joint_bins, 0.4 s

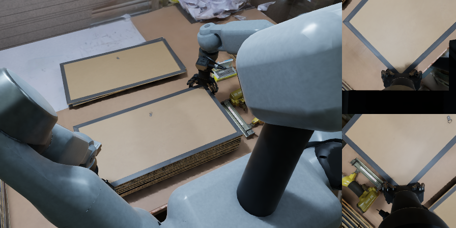R joints -127 -55 71 73 27 18 -67, 561 -254 49, -3 3 -100, 73 69 0, 89. L joints 92 71 -25 -124 -111 22 13, 320 284 51, 3 -2 -100, -73 -68 0, 89. Camera -95 219 911, 56 -28 -78, -44 -90 0

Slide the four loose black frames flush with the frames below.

137 130 130 120 133 138 113 255 101 128 142 124 142 133 150 255
